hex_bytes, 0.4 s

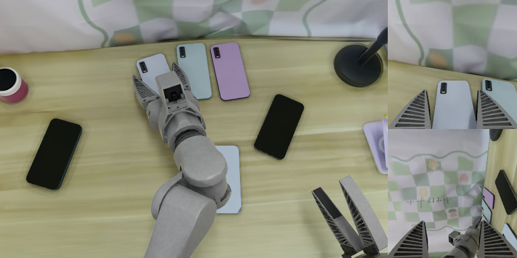R 247 593 91, -42 -2 91, -5 100 0, 95. L -66 737 374, -31 51 80, 93 0 36, 84. Camera 773, 3 95 32, 100 -3 0

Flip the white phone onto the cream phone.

8008008008008008003257997F682D8008008004AA
